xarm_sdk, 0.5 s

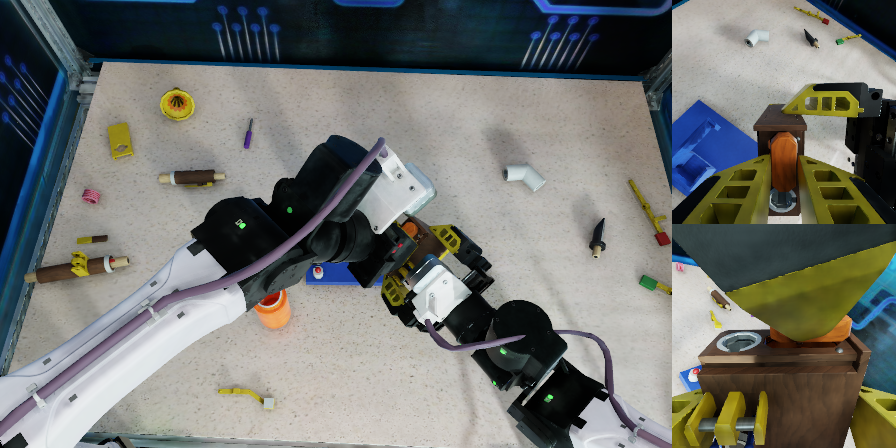R 288 -62 197, 80 58 -17, 58 -65 49, 76. L 292 -36 248, 32 -65 -69, -80 -58 17, 15. Camera 34 34 826, 43 1 -90, 4 -100 1
right.set_servo_cartesian([288.3, -62.3, 197.2, 108.9, -58.5, 109.7])
right.set_gripper_position(694)
left.set_servo_cartesian([291.9, -36.4, 248.5, 166.0, -44.4, -44.2])
left.set_gripper_position(139)

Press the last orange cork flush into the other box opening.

right.set_servo_cartesian([288.3, -62.4, 196.9, 108.8, -58.5, 109.6])
right.set_gripper_position(320)
left.set_servo_cartesian([292.6, -36.6, 242.9, 166.1, -43.5, -43.7])
left.set_gripper_position(0)
